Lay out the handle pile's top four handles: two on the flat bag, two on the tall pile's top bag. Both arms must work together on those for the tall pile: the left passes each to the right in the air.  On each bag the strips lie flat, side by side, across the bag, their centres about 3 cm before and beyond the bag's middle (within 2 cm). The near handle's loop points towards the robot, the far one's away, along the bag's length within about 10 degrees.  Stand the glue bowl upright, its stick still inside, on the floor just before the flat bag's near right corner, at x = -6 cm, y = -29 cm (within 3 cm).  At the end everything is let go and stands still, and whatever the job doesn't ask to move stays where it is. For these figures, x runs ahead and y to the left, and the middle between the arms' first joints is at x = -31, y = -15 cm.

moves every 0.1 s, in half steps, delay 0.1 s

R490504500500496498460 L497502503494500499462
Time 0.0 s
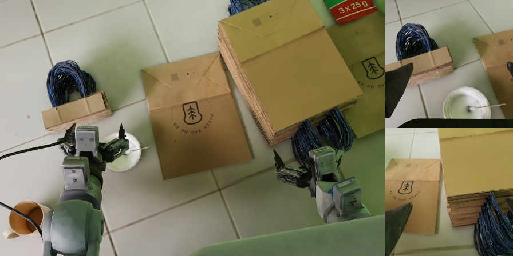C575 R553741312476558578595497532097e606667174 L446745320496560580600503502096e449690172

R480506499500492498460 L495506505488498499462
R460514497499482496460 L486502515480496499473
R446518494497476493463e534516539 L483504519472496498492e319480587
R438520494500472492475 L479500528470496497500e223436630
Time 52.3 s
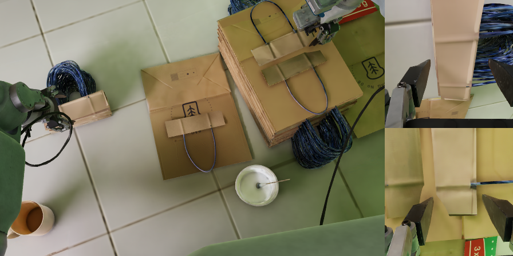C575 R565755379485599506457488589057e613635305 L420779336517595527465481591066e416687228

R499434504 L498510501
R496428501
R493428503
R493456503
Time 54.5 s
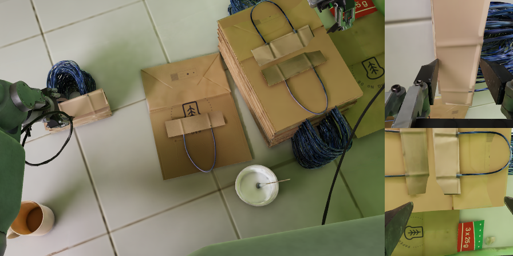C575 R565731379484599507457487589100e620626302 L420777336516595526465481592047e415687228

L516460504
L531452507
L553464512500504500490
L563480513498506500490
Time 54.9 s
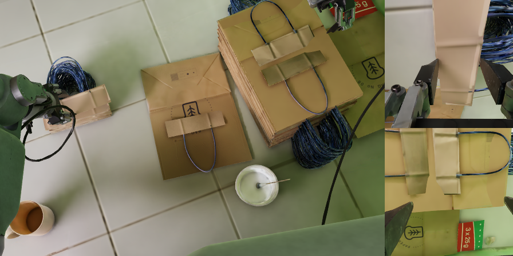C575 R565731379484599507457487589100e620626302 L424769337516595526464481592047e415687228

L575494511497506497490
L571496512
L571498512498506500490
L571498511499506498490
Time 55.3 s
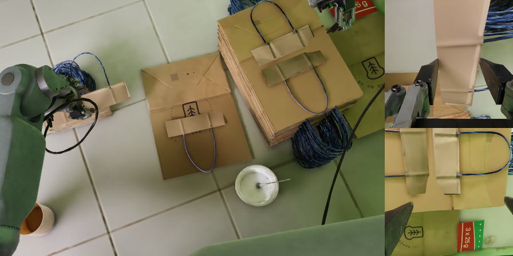C575 R565731379484599507457487589100e620626302 L439769339518596523467484593047e419689232

L571498512499506498490
L570500510496506499490
L571500512
L569502512498504500490
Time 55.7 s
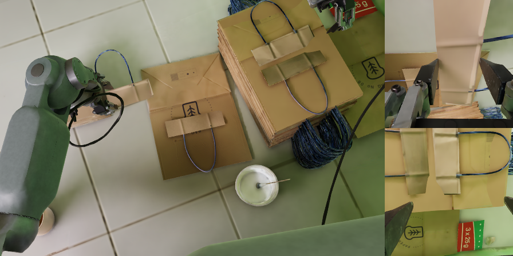C575 R565731379484599507457487589100e620626302 L455768342520596521470486594047e425691237

L568506510496506499490
L568510510496506499490
L566518509
L564524509498504500490
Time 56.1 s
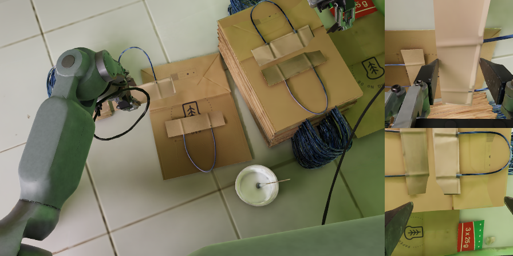C575 R565731379484599507457487589100e620626302 L467770344521596519473488595047e430692242

L562530508496504499490e526500529
L557532509496504499490e526498531
L555536509
L556540507498504500490
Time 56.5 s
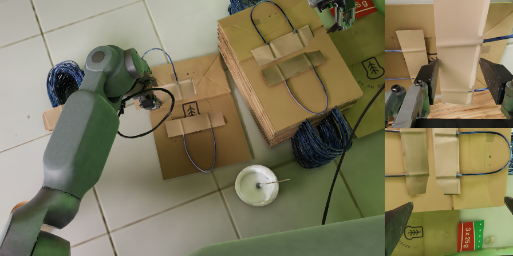C575 R565731379484599507457487589100e620626302 L479776346523596516475489596047e437693247

L552546506
L546548507
L538554503
L531560501e526496522
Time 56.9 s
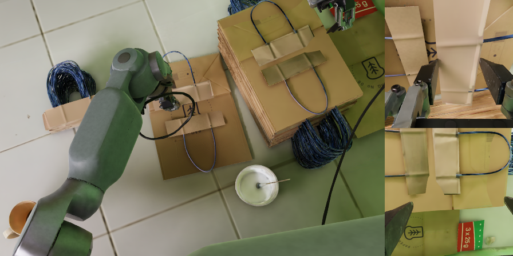C575 R565731379484599507457487589100e620626302 L490785348523596516476490597047e445693251

L516558500e513494522
L507550497
L502534499
L500524498
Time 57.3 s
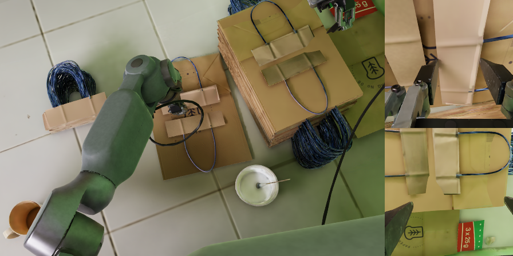C575 R565731379484599507457487589100e620626302 L492795348523596515476490597047e448693254

L500512502
Le493496504
L502500500500500500514e491496504
L496500501501500502513
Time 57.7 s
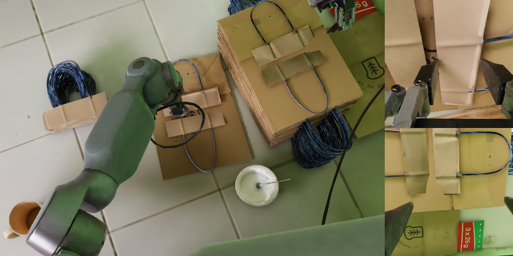C575 R565731379484599507457487589100e620626302 L492796348523596515476490597052e449692255

L498500501502500500509
hold
hold
hold
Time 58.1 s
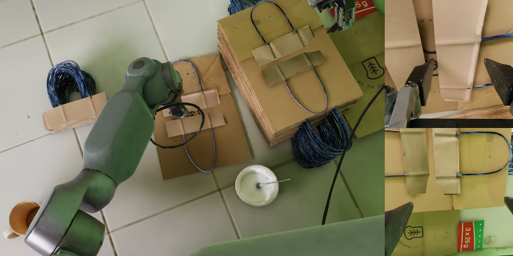C575 R565731379484599507457487589100e620626302 L492796348523596516476490597058e447692255

hold
L500478500
L500456500
L503424503500500500540
L505402503500502500540
L507390506502502499531
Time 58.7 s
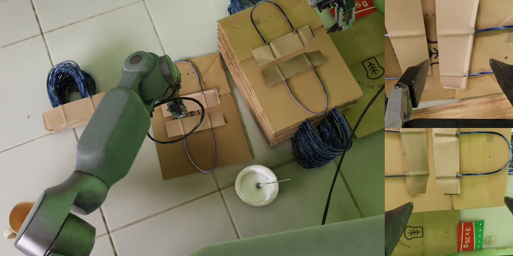C575 R565731379484599507457487589100e620626302 L492783347523596514475492596088e443692253

L506388508504502499513
L507400506
L507410506
L503448505
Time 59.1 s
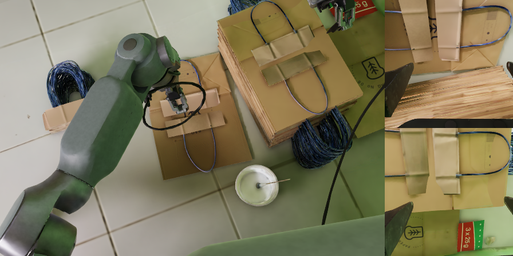C575 R565731379484599507457487589100e620626302 L492763347523596515475491596101e437690254

L501482504
hold
hold
hold
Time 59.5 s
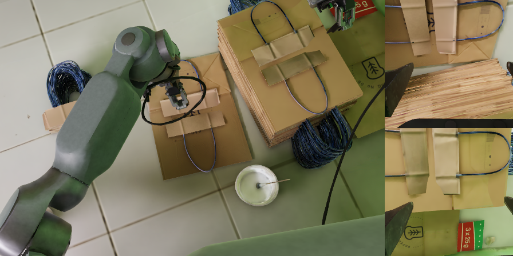C575 R565731379484599507457487589100e620626302 L492761348523596516476490596101e435689254

hold
hold
hold
hold
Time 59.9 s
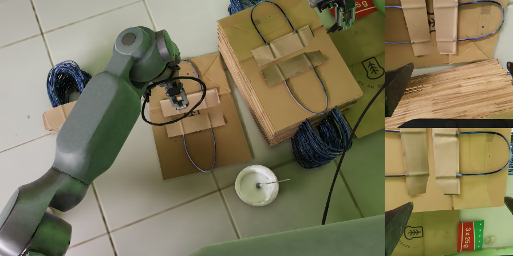C575 R565732379484599507457487589100e620626302 L492761348523596516476490597101e435689254

hold
hold
hold
hold
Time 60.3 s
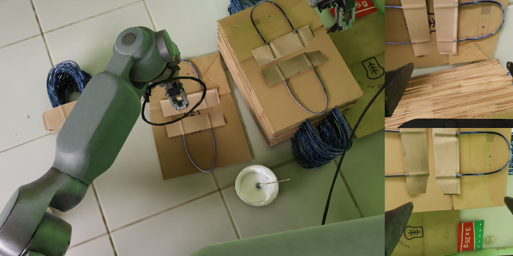C575 R565731379484599507457487589100e620626302 L492761348523596516476490597101e435689254

hold
hold
hold
hold
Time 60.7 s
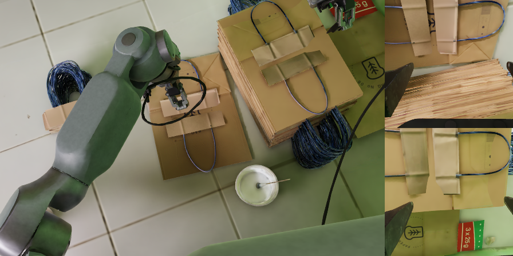C575 R565731379484599507457487589100e620626302 L492761348523596516476490597101e435689254

done
